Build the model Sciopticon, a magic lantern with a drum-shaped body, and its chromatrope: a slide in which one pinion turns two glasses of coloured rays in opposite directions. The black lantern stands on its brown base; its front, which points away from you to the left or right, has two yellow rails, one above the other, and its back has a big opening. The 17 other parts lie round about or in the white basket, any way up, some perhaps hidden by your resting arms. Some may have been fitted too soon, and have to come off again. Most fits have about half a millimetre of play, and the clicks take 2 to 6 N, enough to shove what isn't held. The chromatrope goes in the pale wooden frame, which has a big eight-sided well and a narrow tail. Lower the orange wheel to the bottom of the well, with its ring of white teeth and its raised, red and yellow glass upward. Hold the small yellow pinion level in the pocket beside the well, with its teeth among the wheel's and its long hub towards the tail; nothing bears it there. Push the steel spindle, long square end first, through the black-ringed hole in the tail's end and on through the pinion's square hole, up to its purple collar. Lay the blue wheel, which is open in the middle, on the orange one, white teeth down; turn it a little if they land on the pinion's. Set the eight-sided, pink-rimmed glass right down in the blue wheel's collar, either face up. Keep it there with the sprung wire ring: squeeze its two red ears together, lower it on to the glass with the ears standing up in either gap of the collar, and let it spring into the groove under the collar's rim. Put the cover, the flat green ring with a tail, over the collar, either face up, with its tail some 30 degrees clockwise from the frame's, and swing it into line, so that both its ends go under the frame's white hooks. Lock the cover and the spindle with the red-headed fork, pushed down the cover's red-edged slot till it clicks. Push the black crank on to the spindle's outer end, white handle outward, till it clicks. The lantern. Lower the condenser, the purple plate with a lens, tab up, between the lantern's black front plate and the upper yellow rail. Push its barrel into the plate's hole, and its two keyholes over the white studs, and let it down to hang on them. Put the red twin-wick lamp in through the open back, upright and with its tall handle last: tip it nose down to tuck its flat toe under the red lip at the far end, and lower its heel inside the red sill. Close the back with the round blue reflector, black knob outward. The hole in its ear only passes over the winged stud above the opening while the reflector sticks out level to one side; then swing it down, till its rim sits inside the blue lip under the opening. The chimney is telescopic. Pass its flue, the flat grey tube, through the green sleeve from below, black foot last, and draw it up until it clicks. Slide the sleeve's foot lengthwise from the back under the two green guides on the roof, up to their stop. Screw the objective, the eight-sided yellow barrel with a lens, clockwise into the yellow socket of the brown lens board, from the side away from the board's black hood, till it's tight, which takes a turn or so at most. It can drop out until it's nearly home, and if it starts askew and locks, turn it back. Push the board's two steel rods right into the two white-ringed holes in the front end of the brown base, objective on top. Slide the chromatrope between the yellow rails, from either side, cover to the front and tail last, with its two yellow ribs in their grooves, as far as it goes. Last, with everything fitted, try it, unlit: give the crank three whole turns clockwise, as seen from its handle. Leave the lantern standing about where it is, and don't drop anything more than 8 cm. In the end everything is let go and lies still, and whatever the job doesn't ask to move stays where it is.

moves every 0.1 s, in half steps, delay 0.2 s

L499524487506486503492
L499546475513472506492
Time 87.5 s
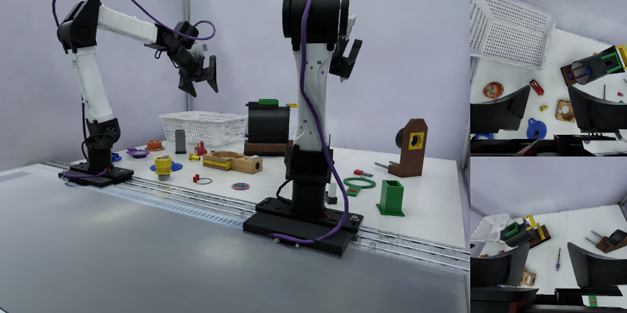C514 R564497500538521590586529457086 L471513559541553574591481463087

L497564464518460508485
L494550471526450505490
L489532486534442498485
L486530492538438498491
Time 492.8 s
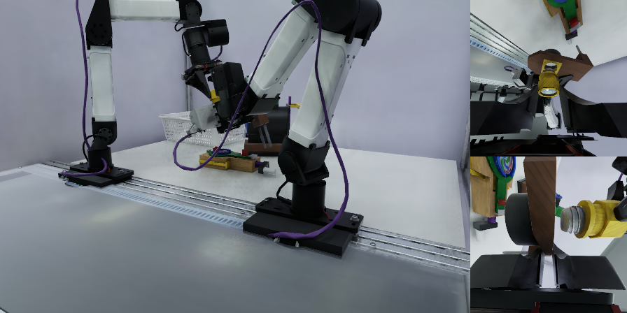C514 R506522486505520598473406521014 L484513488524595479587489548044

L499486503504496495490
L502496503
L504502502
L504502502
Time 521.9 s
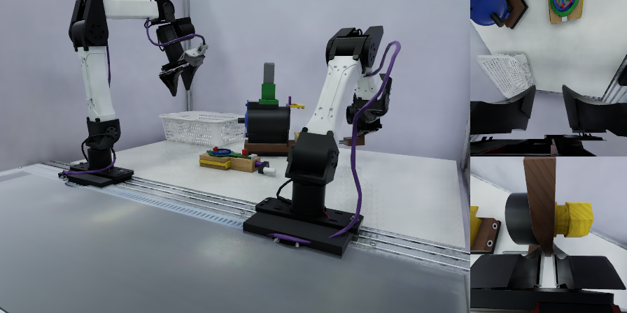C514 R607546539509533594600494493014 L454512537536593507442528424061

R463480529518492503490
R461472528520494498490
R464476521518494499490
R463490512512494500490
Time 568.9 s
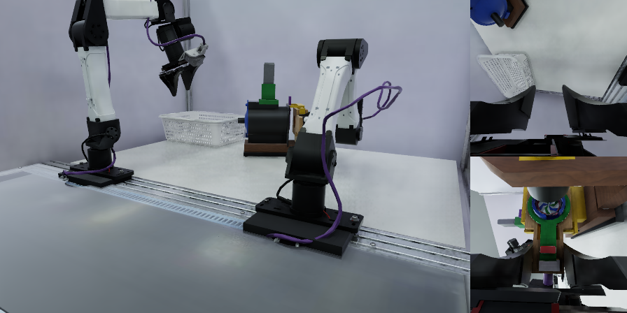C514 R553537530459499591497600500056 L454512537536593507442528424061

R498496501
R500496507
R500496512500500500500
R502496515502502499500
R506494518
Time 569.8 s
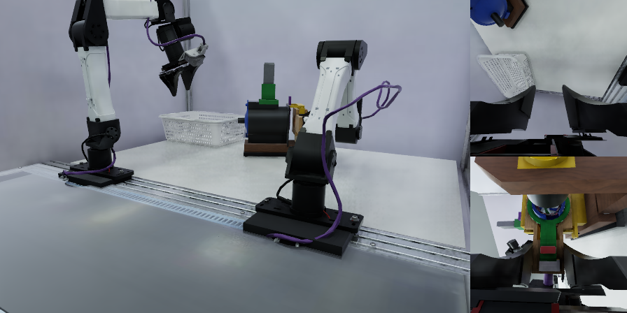C514 R553537532458500591497600499056 L454512537536593507442528424061

R513492518503508498500
R510492513504506500500
R512492512504508500500
R512492512504508500500
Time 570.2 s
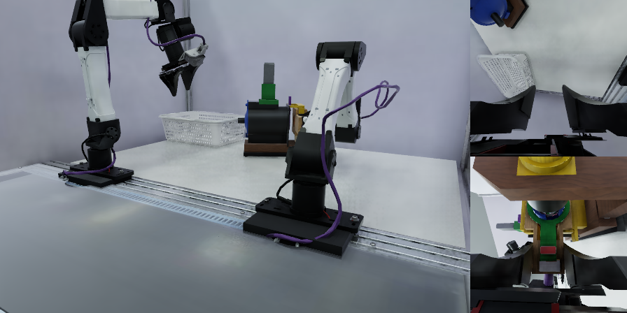C514 R553537534459500591498600499056 L454512537536593507442528424061

R512492512504508500500
R512492512503508501500
R512492512504508500500
R512492512504508500500
R499500503502504499490
R487508494500500500490
R487508494500500500528
R488506495500500500528
R486508492500498500523
R480514486497492502500
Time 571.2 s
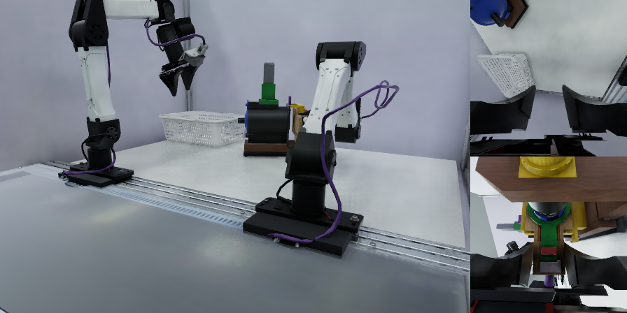C514 R554537535461499592498600500071 L454512537536593507442528424061

R475520482492490502500
R473522481490488503500
R473524481490488503500
R485524455490488503500
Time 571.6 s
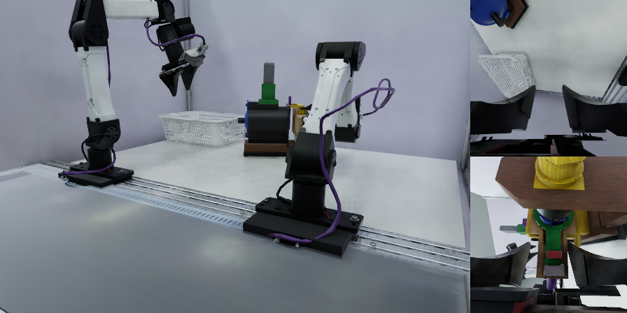C514 R555535536464497593500600503083 L454512537536593507442528424061

R502524433492492502500
R518514417494494501500
R535490414
R550482412505500492495
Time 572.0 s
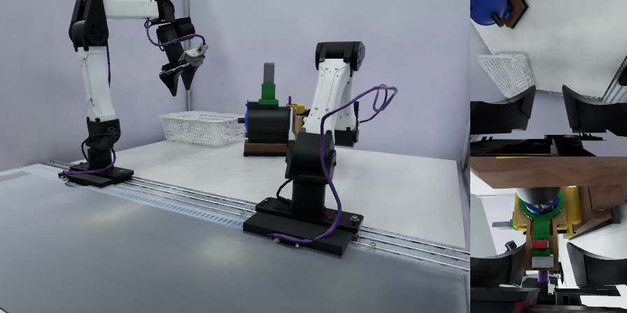C514 R552540532460501592497600497083 L454512537536593507442528424061

R555482412506502490495
R542478426507500489500
R542478426506500487492
R544476425507498484492
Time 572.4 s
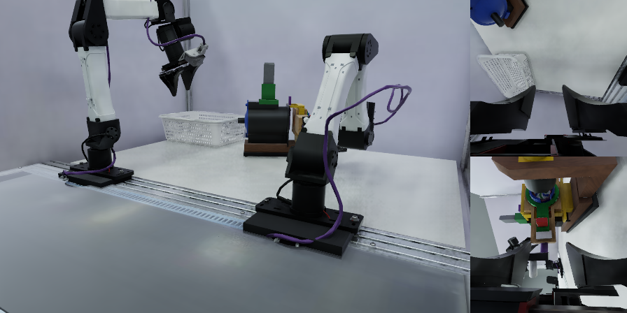C514 R559540518462502592497600496079 L454512537536593507442528424061

R545478420504500484495
R537476413504502479484
R519478407500506477484
R504484416498504478488
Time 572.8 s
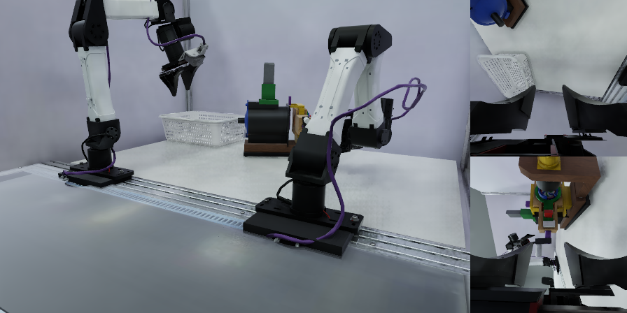C514 R567537508464502593504600500070 L454512537536593507442528424061

R469484439498504478489
R445490465497506479489
R427498478494508482493
R450502490496506489500
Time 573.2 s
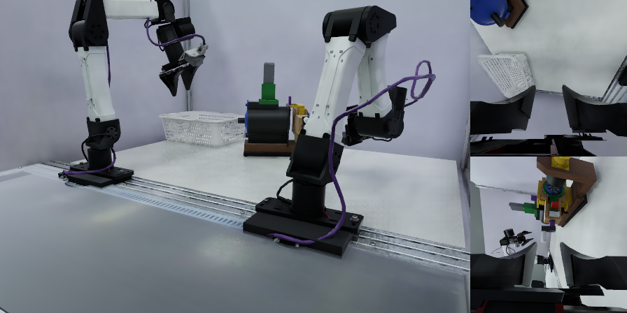C514 R567532497468504595517599501050 L454512537536593507442528424061

R464506503495508491500
R477512509495510496500
R472514507494512497500
R469506507496508498500
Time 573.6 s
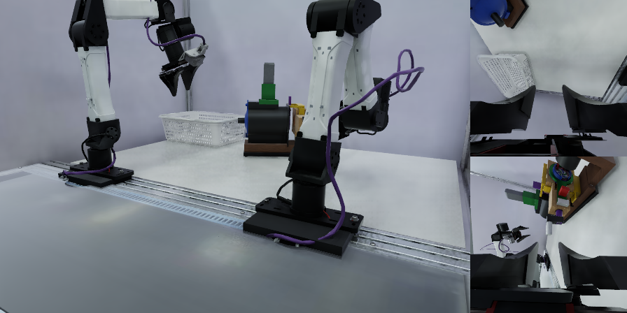C514 R558530495468506595525597502046 L454512537536593507442528424061

R478502506496508498500
R487504505496508498500
R489508504495508499500
R488508503495508499500
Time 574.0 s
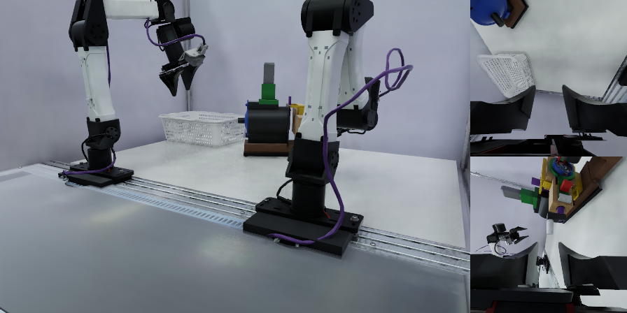C514 R552530497470507595527596501046 L454512537536593507442528424061

R488508503495506499500
R489508502496506500500
R495510499496506500500
R499512498496506500500
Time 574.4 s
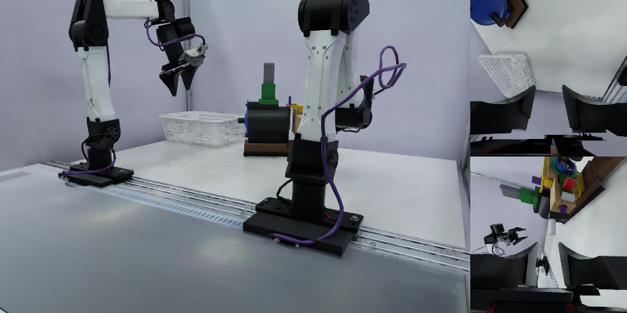C514 R550529498472507596528596501046 L454512537536593507442528424061

R502508496496504500500
R502506496
R501506497
R501506497
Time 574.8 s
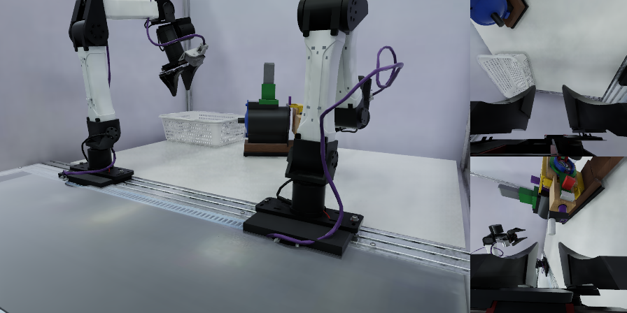C514 R549530498473508596529596500046 L454512537536593507442528424061

R501506497
R501506497
R501504497
hold
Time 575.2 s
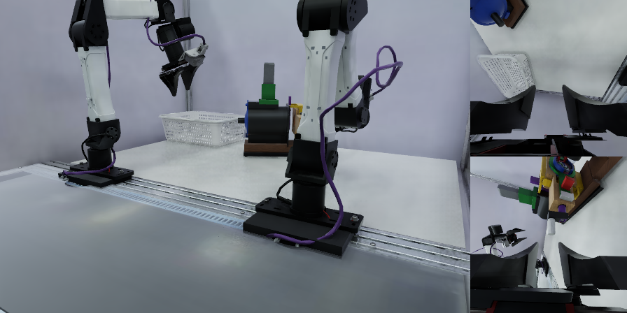C514 R549530498473509596529596499046 L454512537536593507442528424061

hold
hold
hold
R508500514503502501495
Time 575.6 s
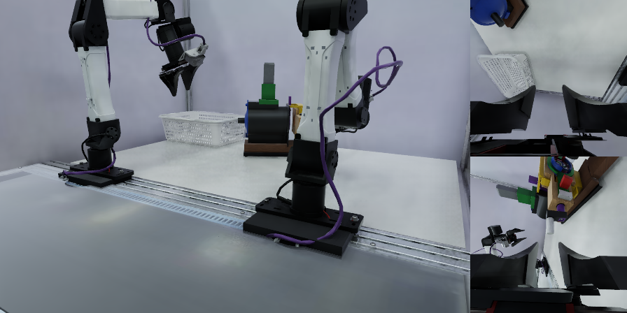C514 R549531497473510596528596498046 L454512537536593507442528424061

R515500526503502501495
R515500526
R516498535503500501494
R514492538504500500495
R513490541
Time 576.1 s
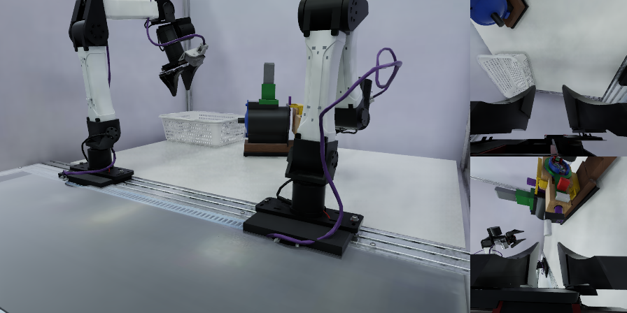C514 R550532499474511596528596497040 L454512537536593507442528424061

R510492533
R508494530503500501494
R507494528501500502494
R507496531501500502495
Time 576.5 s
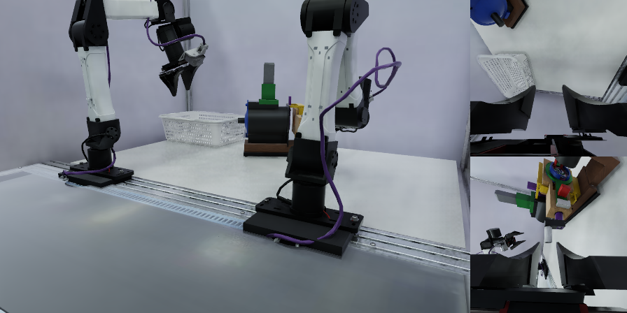C514 R551531502474510596529596498035 L454512537536593507442528424061

R506498534
R507502531
R505504525
R506504518
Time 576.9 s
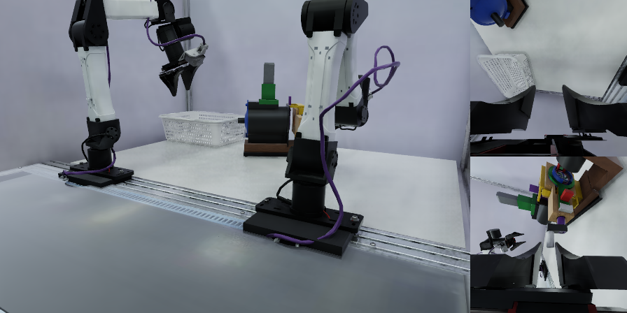C514 R552530505474509596530595499030 L454512537536593507442528424061

R506504515
R504504514
R504504514
R504504511
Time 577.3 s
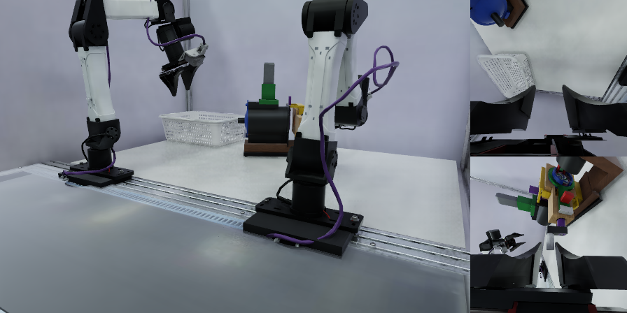C514 R552530506475509596530595499030 L454512537536593507442528424061

R501502506
hold
hold
hold
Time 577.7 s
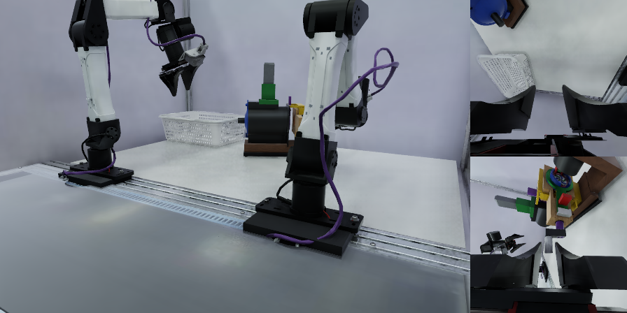C514 R552531507474510596528596498030 L454512537536593507442528424061

R500500500502500499494
R500500500502500499494
R500500500502500499488
R500498500502500499488
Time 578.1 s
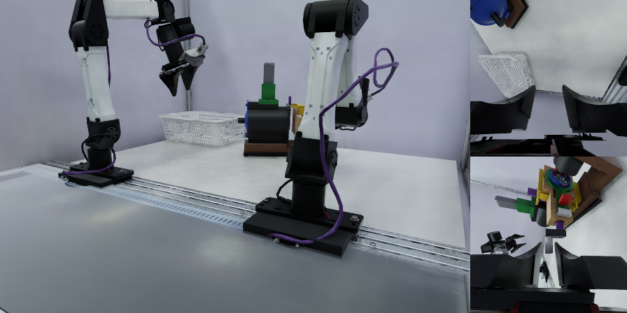C514 R552531507474510596528596498028 L454512538536593507442528424061

R500496500502500499488
R500498500502500499491
R500498500502500499494
R500498500502500499494
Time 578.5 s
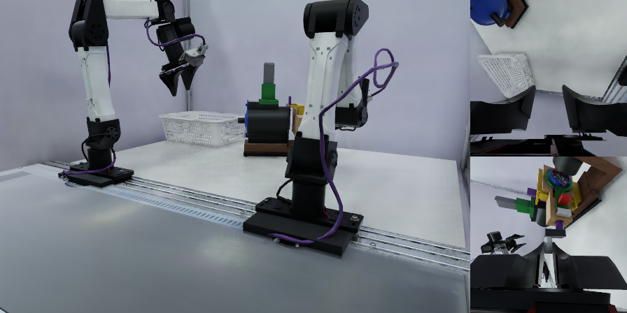C514 R552531507474510596528596498016 L454512538536593507442528424061

R500498500502500499504
hold
hold
hold
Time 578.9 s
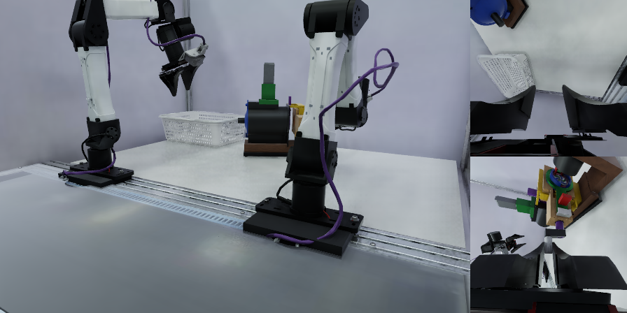C514 R552531507474509596528596498016 L454512538536593507442528424061

R514500501500502500500
R531502501500504500500
R537508499
R539514500
R541520499497504499500
R538530498496504500500
R533538497494504501500
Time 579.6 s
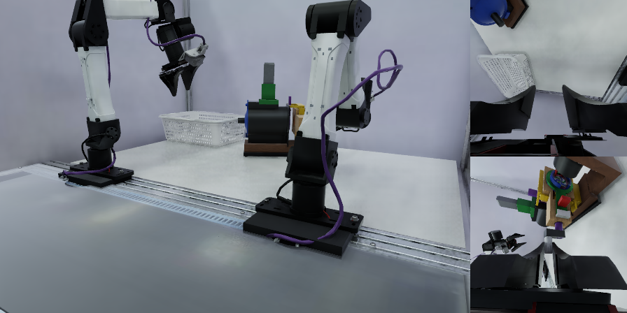C514 R554531507473508596528596500016 L454512538536593507442528424061

R528546497492504502500
R517548497492502502500
R507550496492500502500
R498544497
